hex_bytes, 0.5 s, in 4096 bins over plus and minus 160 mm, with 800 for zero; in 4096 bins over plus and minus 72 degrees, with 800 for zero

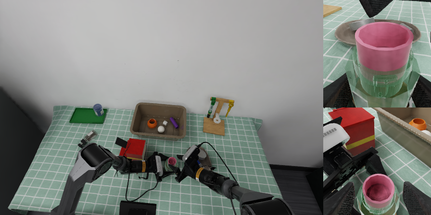R 74 767 327, -66 48 58, 66 0 75, 56. L 55 841 336, 94 31 15, 16 0 -99, 63. Camera 872, 1 76 65, 100 -1 0

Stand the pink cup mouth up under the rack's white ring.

7FD8038538008008006FC80680F806800800800C6B
